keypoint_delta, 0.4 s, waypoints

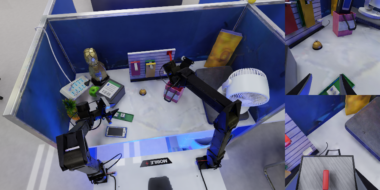R 229 686 620, 38 57 73, 83 15 -54, 72. L -159 798 454, 79 25 56, 57 0 -82, 40. Camera 939, 0 83 56, 100 0 0

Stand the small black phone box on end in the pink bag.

R496573523539524464472503509 L500500500497500504503500496
